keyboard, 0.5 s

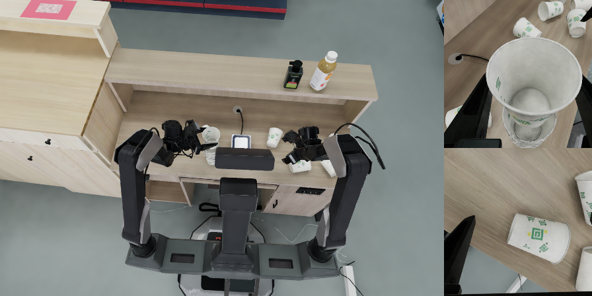R 328 1030 508, -12 89 44, 81 -17 57, 106. L -37 919 525, 89 26 37, 39 0 -92, 67. Camera 1158, 1 89 46, 100 -1 0

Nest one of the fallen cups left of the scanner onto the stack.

L> f40 w1 i1 q2 x11
